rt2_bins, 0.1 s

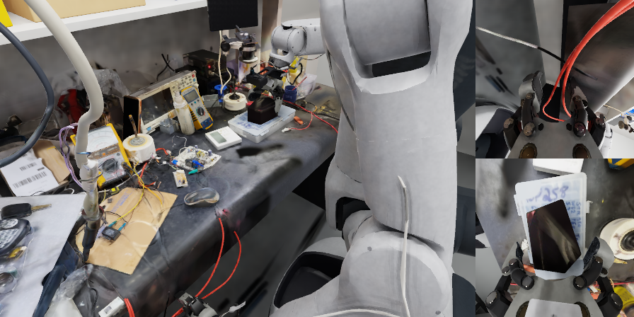R 384 -242 73, 12 42 -90, 96 -27 0, 121. L 238 397 -118, 90 -15 -41, 40 -7 91, 49. Camera -42 604 562, 42 -67 -61, -85 -53 0

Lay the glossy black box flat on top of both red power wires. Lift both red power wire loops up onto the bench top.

0 128 128 128 128 128 128 7 128 128 128 128 128 128 163
